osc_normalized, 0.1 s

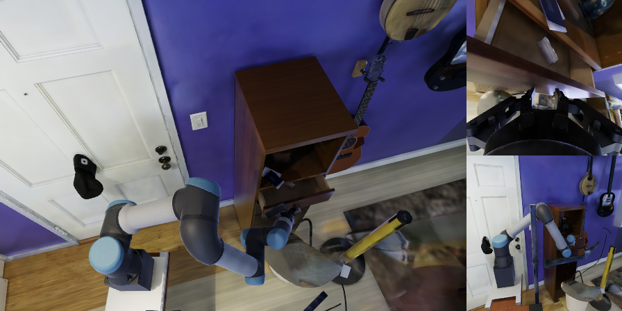R 725 256 -34, 36 67 -64, 74 21 64, 40. Camera 446 -258 1325, 1 51 -86, 100 -1 0

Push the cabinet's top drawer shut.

[-0.011, 0.037, -0.003, 0.014, -0.019, 0.007, 0.07]
